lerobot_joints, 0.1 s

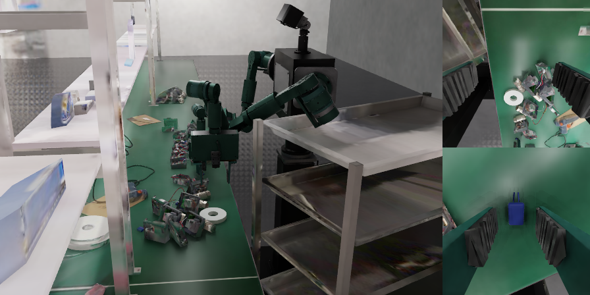R joints -81 92 93 -103 -1 112 51, 363 -261 30, 1 0 -100, -63 -78 -1, 38. L joints -144 -103 56 -116 65 143 -33, 358 464 299, 0 -1 -100, 100 -1 0, 80. Camera 473 1775 891, -10 -93 -34, -99 10 0
{"right_j1.pos": -80.8, "right_j2.pos": 92.0, "right_j3.pos": 93.4, "right_j4.pos": -103.5, "right_j5.pos": -1.4, "right_j6.pos": 111.8, "right_j7.pos": 50.8, "right_grip.pos": 47, "left_j1.pos": -144.1, "left_j2.pos": -103.2, "left_j3.pos": 55.9, "left_j4.pos": -116.2, "left_j5.pos": 65.0, "left_j6.pos": 143.0, "left_j7.pos": -32.6, "left_grip.pos": 100}

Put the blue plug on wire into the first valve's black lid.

{"right_j1.pos": -81.5, "right_j2.pos": 92.0, "right_j3.pos": 93.4, "right_j4.pos": -101.8, "right_j5.pos": -1.2, "right_j6.pos": 109.5, "right_j7.pos": 50.6, "right_grip.pos": 45, "left_j1.pos": -144.1, "left_j2.pos": -103.2, "left_j3.pos": 55.9, "left_j4.pos": -116.2, "left_j5.pos": 65.0, "left_j6.pos": 143.0, "left_j7.pos": -32.6, "left_grip.pos": 100}
